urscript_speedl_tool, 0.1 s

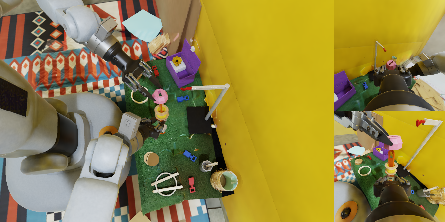R -23 698 216, 42 74 52, 86 -15 -48, 28. L -31 553 265, 72 43 -54, -51 -21 -84, 47. Camera 848, 0 94 35, 100 0 0

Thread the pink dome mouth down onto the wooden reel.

speedl(in_tool([0.000, 0.000, 0.000, 0.00, 0.00, 0.00]), a=5) # right
rq_move(219) # right
speedl(in_tool([-0.029, -0.001, 0.016, -0.05, -0.12, 0.03]), a=5) # left
rq_move(163) # left
